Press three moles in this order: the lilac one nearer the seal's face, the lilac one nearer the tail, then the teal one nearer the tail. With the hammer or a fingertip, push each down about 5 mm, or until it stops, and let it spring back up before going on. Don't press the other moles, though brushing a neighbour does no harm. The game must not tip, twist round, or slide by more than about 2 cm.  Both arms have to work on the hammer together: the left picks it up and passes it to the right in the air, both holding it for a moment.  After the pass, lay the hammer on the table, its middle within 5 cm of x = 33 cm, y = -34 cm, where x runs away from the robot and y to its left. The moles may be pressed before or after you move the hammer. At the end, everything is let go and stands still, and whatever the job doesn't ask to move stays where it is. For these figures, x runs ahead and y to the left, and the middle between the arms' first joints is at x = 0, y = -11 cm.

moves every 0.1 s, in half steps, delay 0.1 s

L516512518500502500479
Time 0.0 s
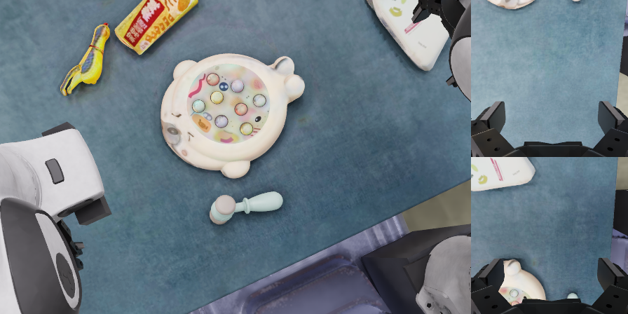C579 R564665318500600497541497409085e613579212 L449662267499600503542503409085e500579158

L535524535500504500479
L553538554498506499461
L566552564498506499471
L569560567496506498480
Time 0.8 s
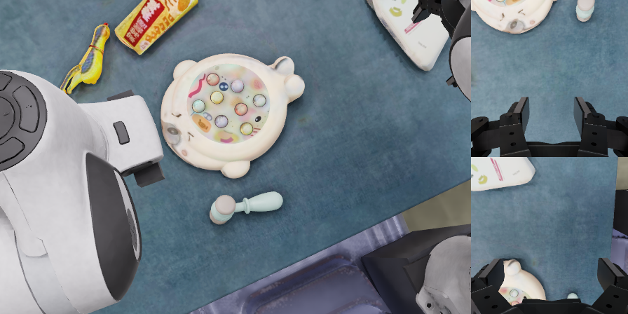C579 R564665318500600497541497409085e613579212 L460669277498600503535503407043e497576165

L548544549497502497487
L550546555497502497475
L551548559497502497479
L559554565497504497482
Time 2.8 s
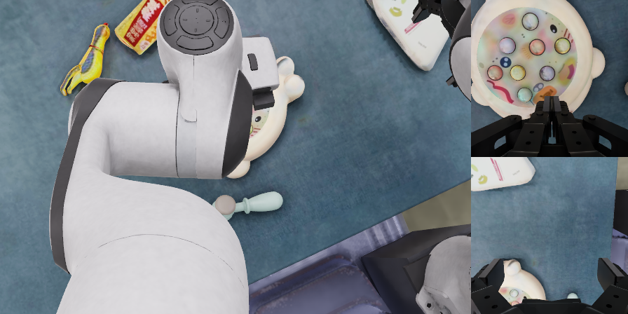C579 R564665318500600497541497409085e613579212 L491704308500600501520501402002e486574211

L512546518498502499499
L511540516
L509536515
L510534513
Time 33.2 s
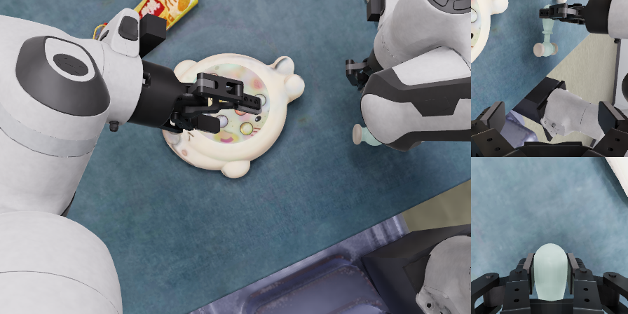C579 R559725325499600498600501498028e591573262 L502676299581559494559420508085e480573207

R505546519
R505544518
R505542518
R508542517
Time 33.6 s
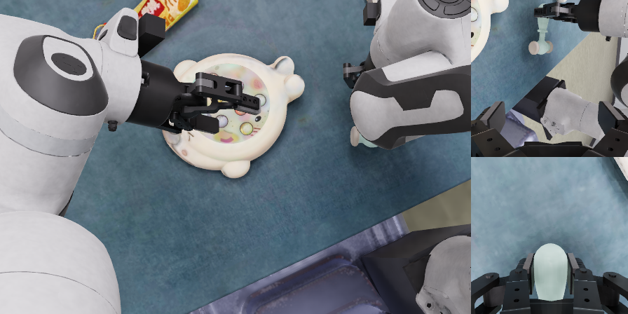C579 R559729325499600498600501498027e586574265 L502676299581559494559420509085e480573207

R508542517
R510538517
R512532518
R514526519
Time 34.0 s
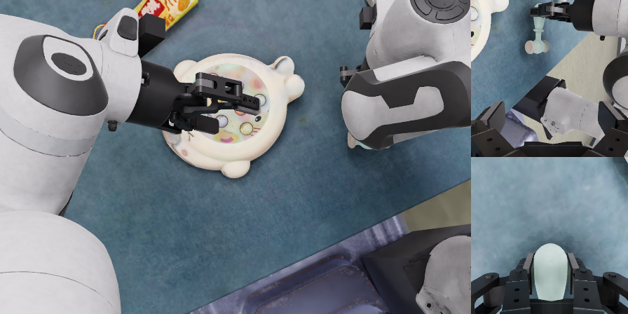C579 R559732325500600498600500499027e582576267 L502676299580559494559420509085e480573207

R514522519
R512520518
R511518516
R507516509
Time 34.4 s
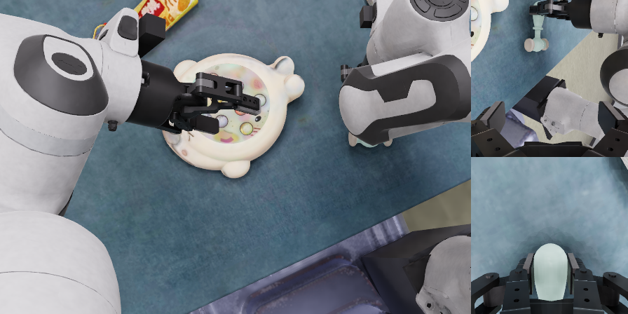C579 R560733326500600497600500499027e581577269 L502676299580559494559420509085e480573207

R503510503
R500504500
hold
hold
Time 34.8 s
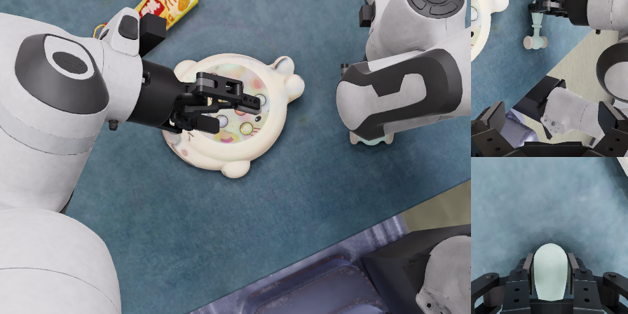C579 R560735327502600497600498499027e579578271 L502676299581559493559420509085e480573207

hold
R499498497500500500531
R499498497500500500531
R499498497500500500531
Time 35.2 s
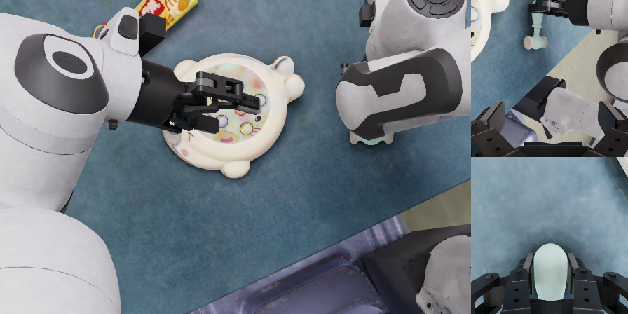C579 R560735327502600497600498499031e579578271 L502676299581559493559420509085e480573208

R499498497500500500523
R501476498500500500514
R499454497500500500505
R499420497
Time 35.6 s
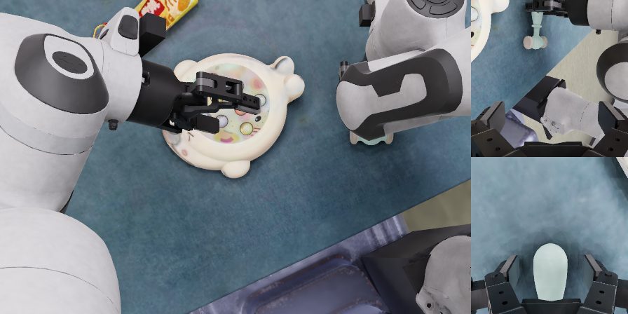C579 R560734328502600497600498500058e580577270 L502676299581559493559420509085e480573208

R498390490
R496366485498504504510
R497354481498504506510
R500364480498504506525
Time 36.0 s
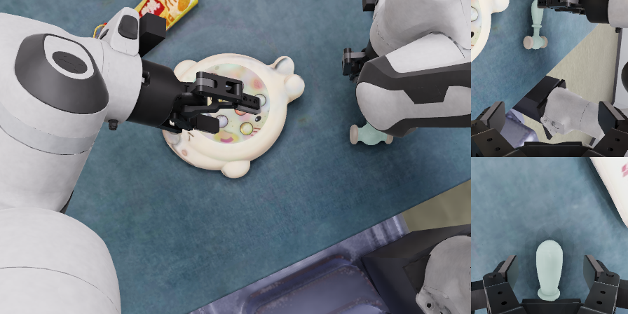C579 R560725330503600498600497501060e588574264 L502676299581559493559420509085e480573208

R506378481498506504516
R512418481497506501515
R514454482498504499506
R513480484
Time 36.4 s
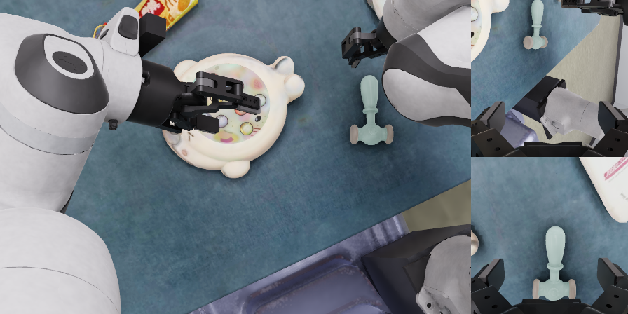C579 R558706329499600498600501501085e605571251 L502676299581559493559420509085e480573208

R515494485498504495500
R515500485498504495500
R515500485498504495500
R515500485498504495500
R515500485498504495500
R515500485498504495500
R515500485498504495500
R515500485498502495500
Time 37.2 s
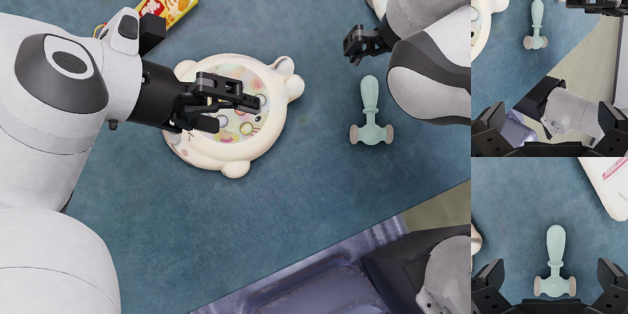C579 R558705329499600498600501500085e607571249 L502676299581559493559420509085e480573208

R513498486
R508496491
R506494492
R505494493
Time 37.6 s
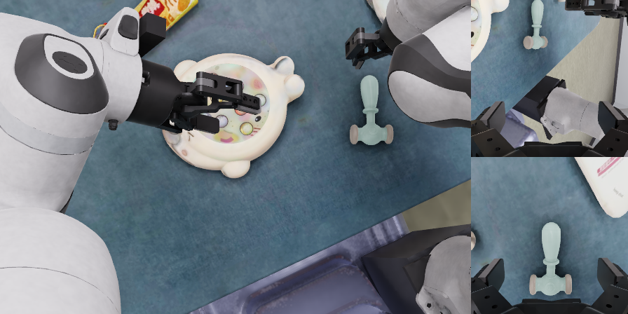C579 R560705328501600497600499500085e607571249 L502676299581559493559420509085e480573208

R505494493
R505494493
R503494493
R503494493
R503494493
R503496493
R502496494
R502498494
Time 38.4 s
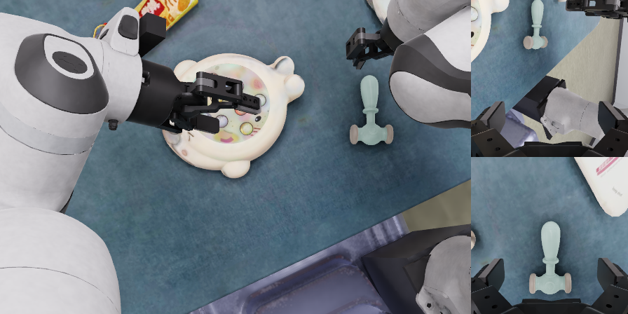C579 R560705328501600497600499500085e607571248 L502676299581559493559420509085e480573208

R504498495
R504498495
R502498494
R502498494
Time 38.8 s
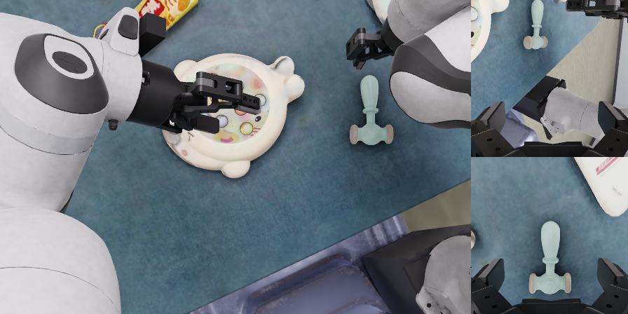C579 R560705328501600497600499500085e607571248 L502676299581559493559420509085e480573208

R502496494
R502496496
R502496496
R502498494
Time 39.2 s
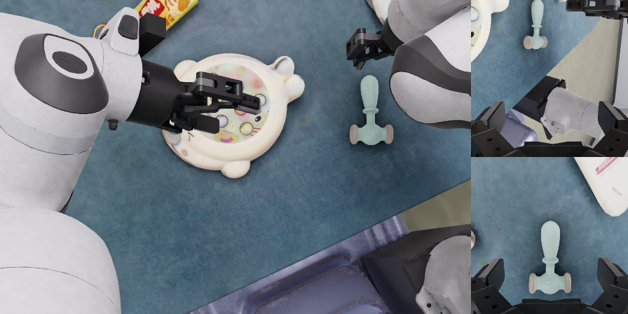C579 R560705328501600497600499500085e607571248 L502676299581559493559420509085e480573208

R502498494
R502498494
R502496496
R502496496
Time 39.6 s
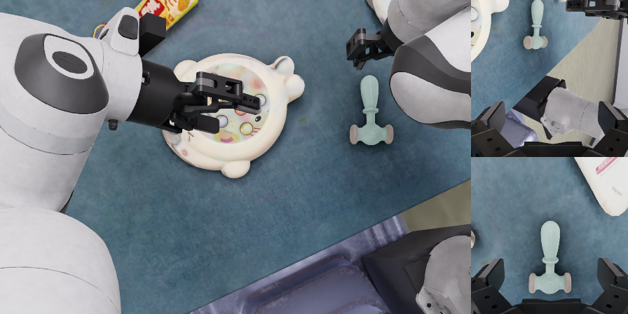C579 R560705328501600497600499500085e607571248 L502676299581559493559420509085e480573208

R502496496
R502498496
R502498496
done
